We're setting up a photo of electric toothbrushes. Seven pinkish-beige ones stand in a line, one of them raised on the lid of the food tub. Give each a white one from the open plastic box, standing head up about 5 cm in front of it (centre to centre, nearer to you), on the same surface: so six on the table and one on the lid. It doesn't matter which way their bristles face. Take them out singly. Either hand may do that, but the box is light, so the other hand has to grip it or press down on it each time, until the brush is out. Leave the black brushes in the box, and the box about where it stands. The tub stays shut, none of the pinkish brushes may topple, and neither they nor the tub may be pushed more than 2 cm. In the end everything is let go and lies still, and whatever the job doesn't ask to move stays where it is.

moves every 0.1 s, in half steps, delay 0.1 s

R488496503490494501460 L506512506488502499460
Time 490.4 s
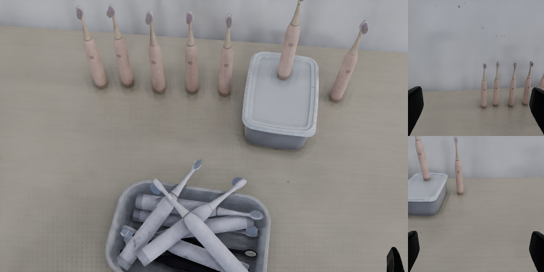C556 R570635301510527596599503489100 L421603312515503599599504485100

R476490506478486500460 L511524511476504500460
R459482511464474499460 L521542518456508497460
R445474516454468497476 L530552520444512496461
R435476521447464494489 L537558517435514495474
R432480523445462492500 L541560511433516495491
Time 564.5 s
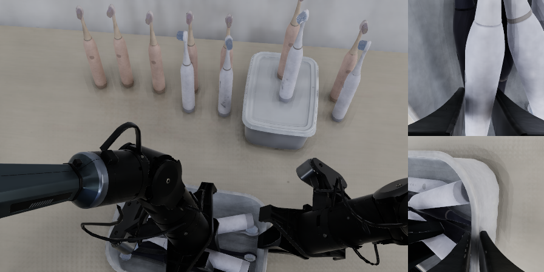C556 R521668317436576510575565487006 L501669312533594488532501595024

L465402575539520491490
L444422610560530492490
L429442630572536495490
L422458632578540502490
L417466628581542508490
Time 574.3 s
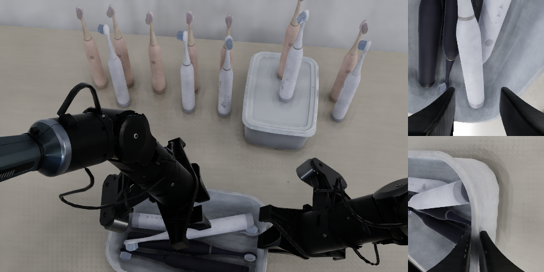C556 R521668317436576510575565487007 L498661327543590499495504600041

L498502496
hold
hold
L506510500488496499500
L512520499476490498500
L518534501474486498500
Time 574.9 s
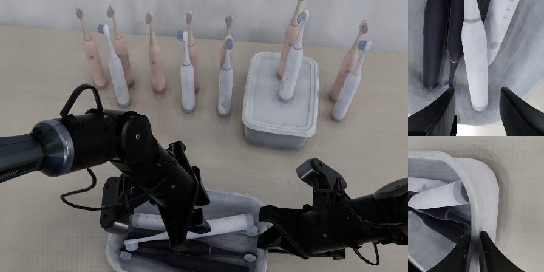C556 R521668317436576510575565487007 L499662325543590495495508600041

L520540505480484497500
L521540506488486497500
L521536508494488498500
L519524513500490498500
L517516515504492498500
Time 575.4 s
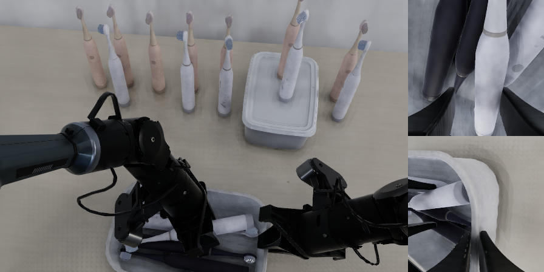C556 R521668317436576510575565487007 L501671323543589485487522597041

L513504513504496498500
L511500511
L507498510
L507498510
L505498508
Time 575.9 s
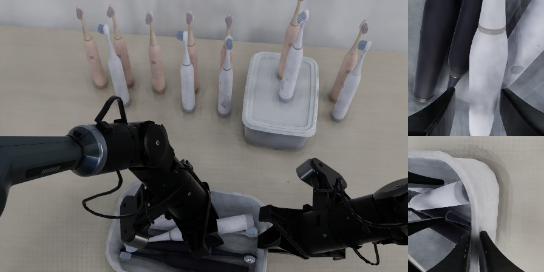C556 R521668317436576510575565487007 L503673324544589487485522596041

L505498508
L505498508
L505498508
L502498506
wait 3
L500500500500500500469
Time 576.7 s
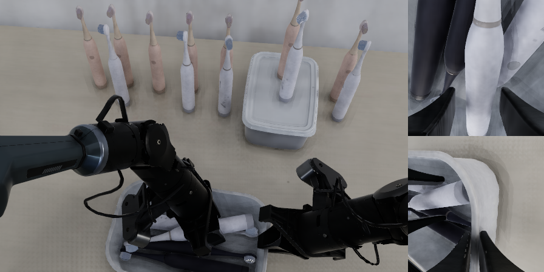C556 R521668317436576510575565487007 L503673325544589488484521597041

L500500500500500498469
L500498500500500498483
L500500500500500500487
L498500500500500500487
L498500500500500500487
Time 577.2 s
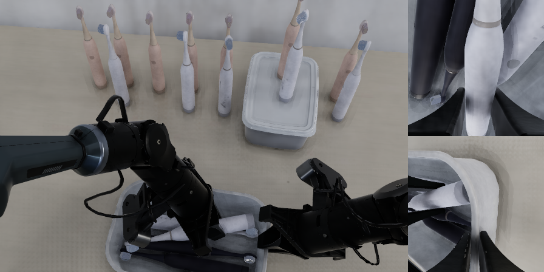C556 R521668317436576510575565487007 L504673325545589488484521597024

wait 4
L498486498502504500490
L498474498506510500490
L498446498510518497490
L498420496512524497490
L485404517530536498490
L473398538548544498490
L454422562564550501490
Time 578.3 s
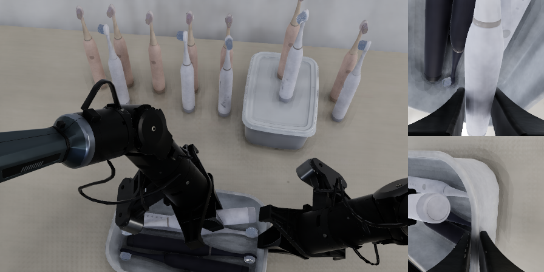C556 R521668317436576510575565487007 L503661326545589491498511599024

L442446577573550505490
L434466583577548510490
L432474585579548514490
L436476585580548518490
L442474585580548520490
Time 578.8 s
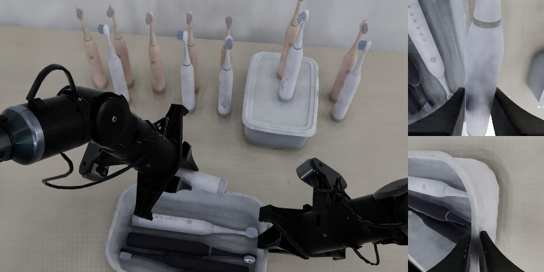C556 R521668317436576510575565487007 L491653340542589518534466588024

L450478584580548522490
L456480581580550526490
L462484581578550530490
L468484581579548534490
L472488578579546538490
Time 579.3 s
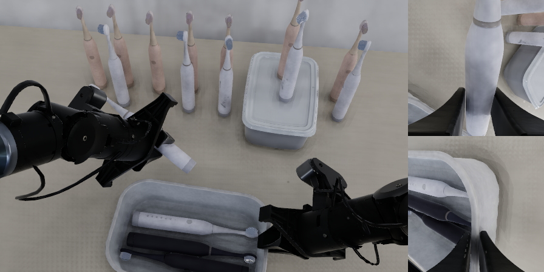C556 R521668317436576510575565487007 L481652354540579547566440545024

L476496576577544540490
L475506570576540547490
L473508566576536551490
L469506562574532555490
L466502557572528557490
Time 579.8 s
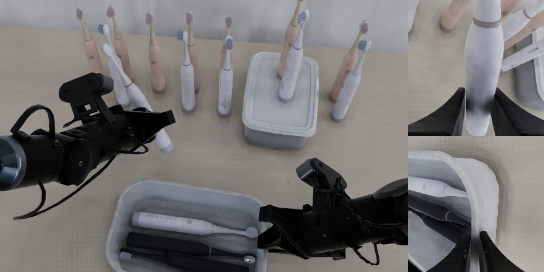C556 R521668317436576510575565487007 L476655367537561570589455492024

L469496546564524553490
L471490536558518548490
L476486526545512535490
L481486519534508526490
L489486515521504514490
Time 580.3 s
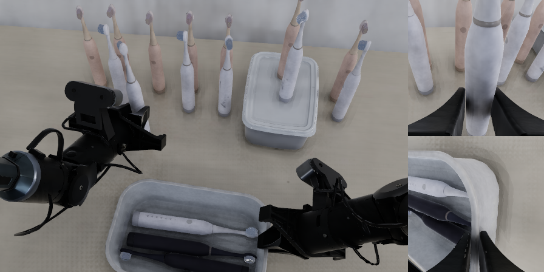C556 R521668317436576510575565487007 L470657374533544584594494466024

L495486510513502507490
L497488508508500501490
L499488508506498500490
L498488506506498498490
L498490506
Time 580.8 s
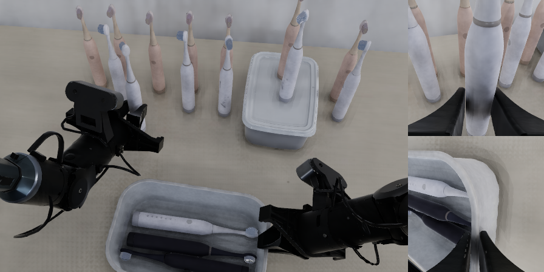C556 R521668317436576510575565487007 L469657375532541585594501465024

L500490506
L500494504
hold
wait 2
L508504523
L517510545
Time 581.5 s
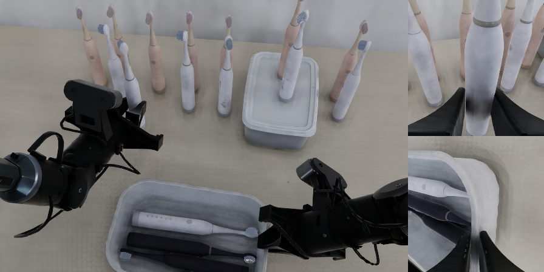C556 R521668317436576510575565487007 L469656376531539586594501465024

L523516560
L527522562
L524534556
L524540550
L519540535
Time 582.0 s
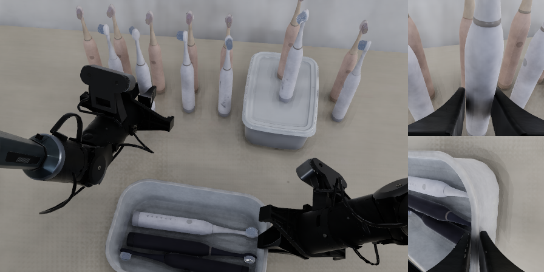C556 R521668317436576510575565487007 L473661388531538587594501467024

L514536523498502500490
L509526511
L507518508
L506508504
L504506502
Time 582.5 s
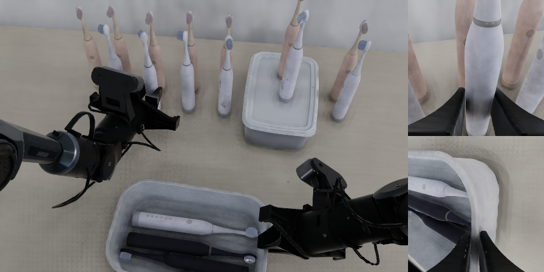C556 R521668317436576510575565487007 L475666392531538587594501466024

L504506500
L504506500
L504508498
L504506498
L504506498
L502506498
L502506498
L502506498
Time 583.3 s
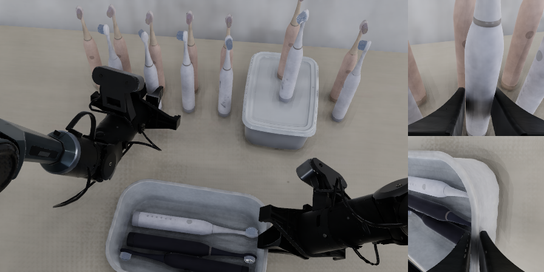C556 R521668317436576510575565487007 L475666392531538587594501466024

L500506498
L500506498
L500506498
L500504498
L500504498
L500504498
L500504498
L500504498
L500504498
L500504498
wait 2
L500504498500500500519
L500504498500500500519
L500500498500500500513
L500488502
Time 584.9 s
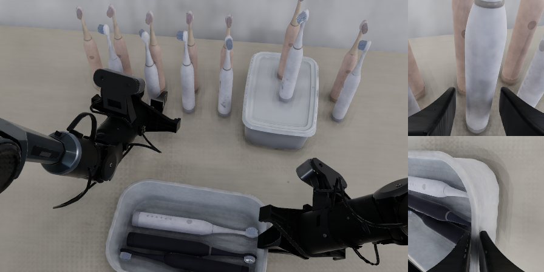C556 R521668317436576510575565487006 L475669392531540586594500466041

L502484504
L500484504
L500484504
L498484494
L495482484
L485476459
L479472439
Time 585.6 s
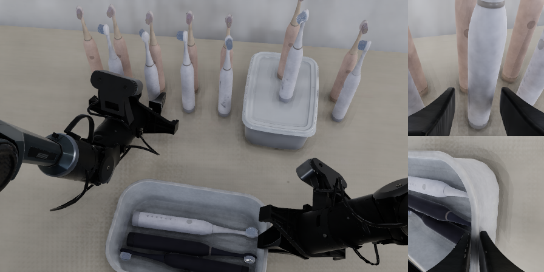C556 R521668317436576510575565487006 L473668390531540586594501466042

L488462413491510513500
L496454394480520526500
L510458397473532536500
L519472406467538543500
L524484412465544547500
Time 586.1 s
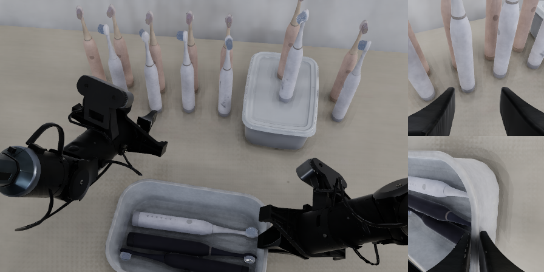C556 R521668317436576510575565487006 L472658372535551579589508455042

L525486410463550547500
L529484408465554547500
L531482405467558547500
L531492401468564549500
L529500402468564551500
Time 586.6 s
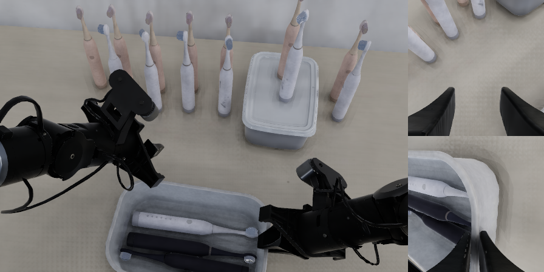C556 R521668317436576510575565487006 L477654354537579550562519424042

L527512408468562553500
L524520414470560554500
L520534424472556558500
L519544430475556562500
L512540443480548560500
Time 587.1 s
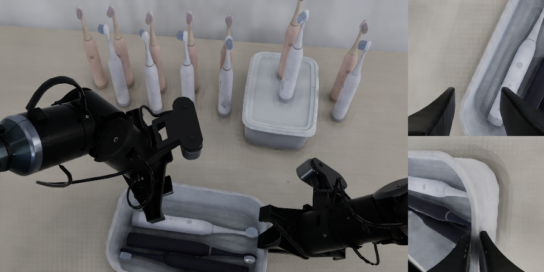C556 R521668317436576510575565487006 L484656337520596519518516403042

L505534454484540555500
L497524466489530543500
L494516474490522533500
L493508484494512521500
L495504492495506512500
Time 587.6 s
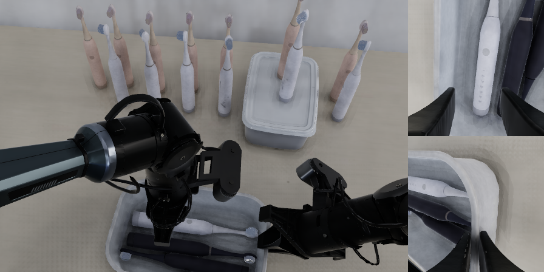C556 R521668317436576510575565487006 L486661330495599510491509401042

L494504494497504508500
L496504494496502506500
L496504494496502504500
L498504494496502504500
L498502494
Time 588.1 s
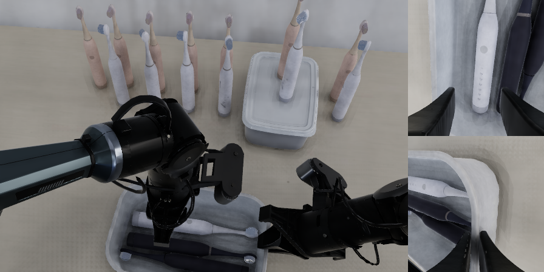C556 R521668317436576510575565487006 L486661330492599509489508401042

L500502496
hold
hold
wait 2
L496518500496500506492
L492536501493502515492
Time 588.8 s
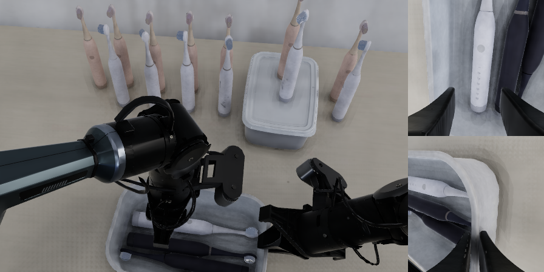C556 R521668317436576510575565487006 L485662329491599508488507401040

L488552501491502519500
L484560501491502519500
L486558501495502514500
L488554503497500508500
L492540505
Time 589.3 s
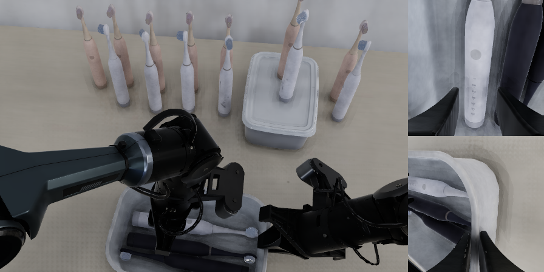C556 R521668317436576510575565487006 L483673329479598502487499401034

L494530504
L494518506
L494510504
L494506504
L494506502
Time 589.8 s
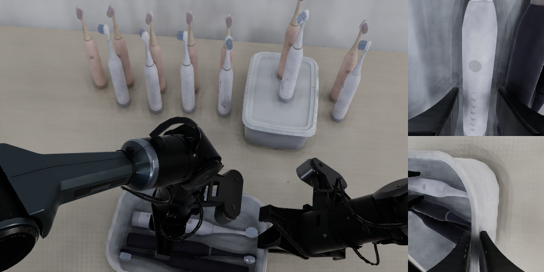C556 R521668317436576510575565487006 L483677329479598502486499401034

L496506502
L496506504
L496504502
L496502502
hold
hold
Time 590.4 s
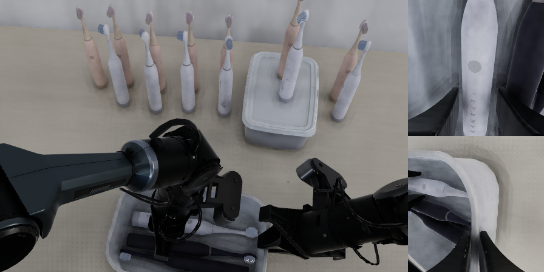C556 R521668317436576510575565487006 L482677329479598502486499401034

hold
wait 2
L500500500500500500476
L500500500500500500476
L500500500500500500487
L500500500500500500487
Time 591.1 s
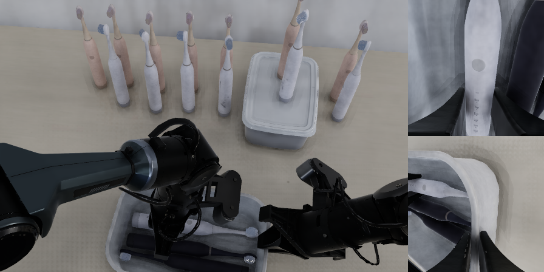C556 R521668317436576510575565487006 L482677329479598502486499401024

L500500500500500500487
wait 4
L500486500
L500472500
L500446500504502496490
L502418500507502491490
L491386509516502477490
L475368514524502468490
L452386550533490459490
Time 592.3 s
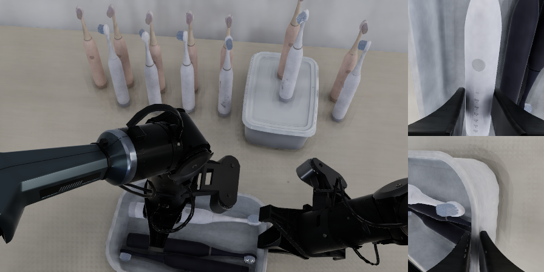C556 R521668317436576510575565487006 L481665330486599507487506401024

L438410587540478451490
L432432613546468448490
L429440622548462448490
L427442624553460452490
L425442624555458456490
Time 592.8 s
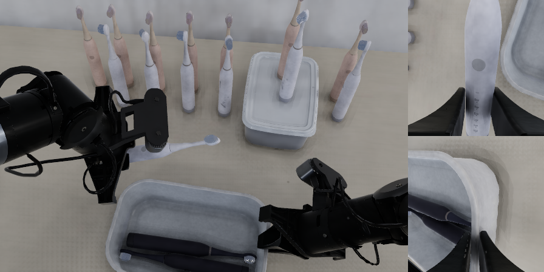C556 R521668317436576510575565487006 L465649348511593535511534407024

L423448624555460460490
L417452626555462464490
L415460627555468464490
L415466627553472462490
L426488614547482456490
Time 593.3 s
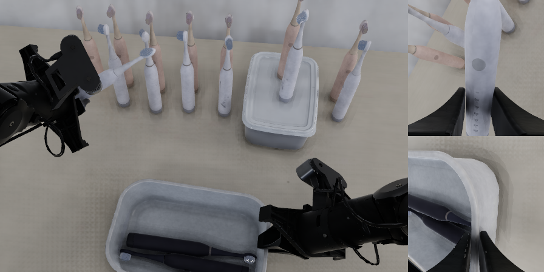C556 R521668317436576510575565487006 L446643373517571569547555432024

L437504601540490451490
L461524571528504442490
L475536548519514434490
L491542515506520425490
L501542488500526420490
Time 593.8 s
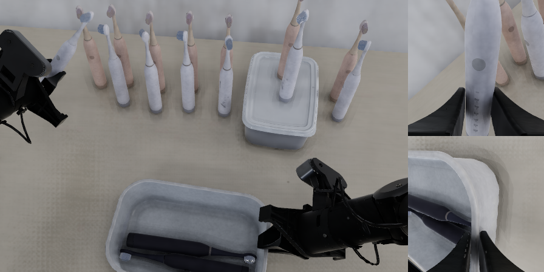C556 R521668317436576510575565487006 L433651390533547582570546445024

L508530471495524426490
L509518463491522434490
L510504467492518450490
L508496475495514462490
L507490487500508476490
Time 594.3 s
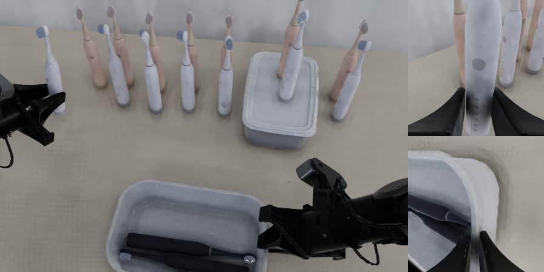C556 R521668317436576510575565487006 L432659384560532573575508434024

L506486496503504488490
L504486502504502494490
L504486502504502496490
L504486502504502496490
L502486504506502496490
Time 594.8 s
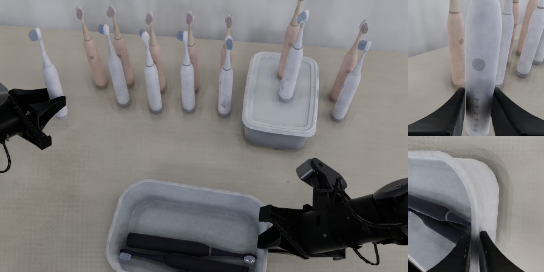C556 R521668317436576510575565487006 L433659382564529571574502433024

L500488504
L500492504
L500496504
L500498504
hold
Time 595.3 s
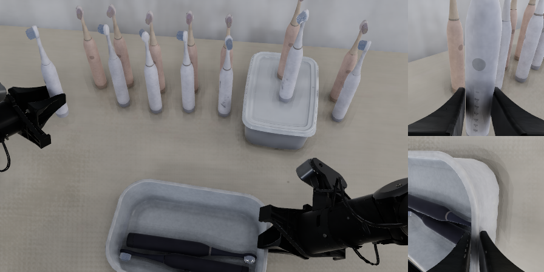C556 R521668317436576510575565487006 L433658382565526571573502432024

hold
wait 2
L515506517502500498490
L533512534504500496490
L541518543504500494490
L545520543506502494490
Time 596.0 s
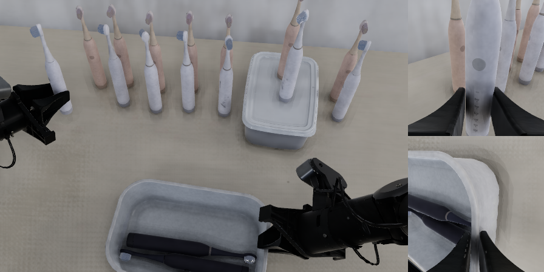C556 R521668317436576510575565487006 L435660386565525572574501432024

L541526541506500496490
L539532539
L530532530
L522530522502500498490
L513522513
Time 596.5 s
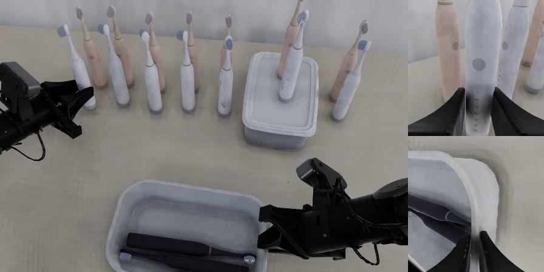C556 R521668317436576510575565487006 L443667393567521571573501432024

L507516508
L506506504
L506506502
L504506502
L504506500
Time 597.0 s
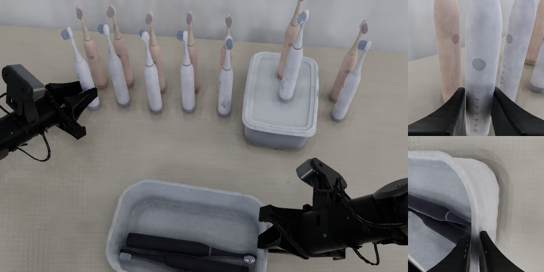C556 R521668317436576510575565487006 L444669394567520572573501432024

L504506500
L504506500
L504506500
L502504498
L500504498
L500504498
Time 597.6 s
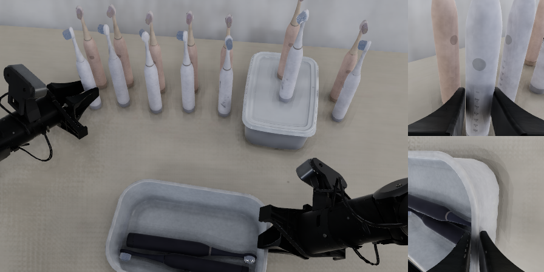C556 R521668317436576510575565487006 L444669395567519572573501432024

L498504498
L500504498
L500504500
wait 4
R500500500500500500524 L500502500498500502519
R500500500500500500524 L498504500498500502519
R500500500500500500513 L500502500500500500512
L500494498
L502492498
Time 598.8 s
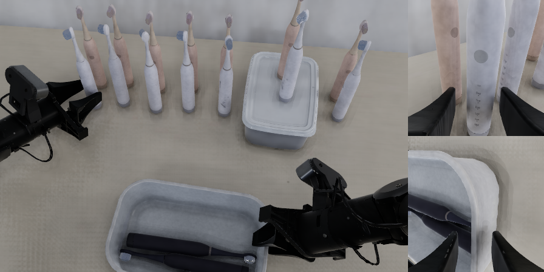C556 R521668317436576510575564488029 L444670395566522572573501432041

L502492500
L500492500
R508492499 L493492492500500500500
R514482499 L485492485498500502500
R520476499 L469484466494498506500
